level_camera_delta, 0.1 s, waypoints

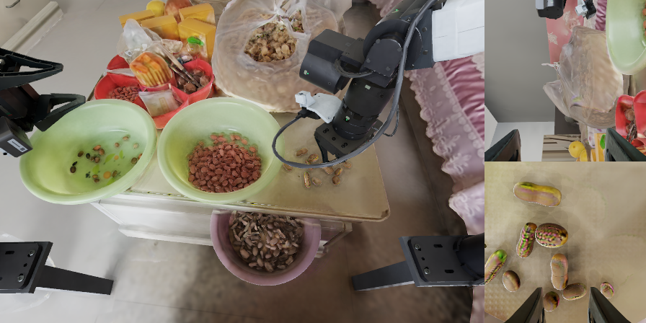R 184 391 258, 2 100 -1, 78 -1 62, 31. L -271 250 292, 96 0 27, 0 100 0, 58. Camera 437, 1 85 53, 100 -1 0

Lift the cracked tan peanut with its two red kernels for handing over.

R500499500500500500499 L501501499499501500499
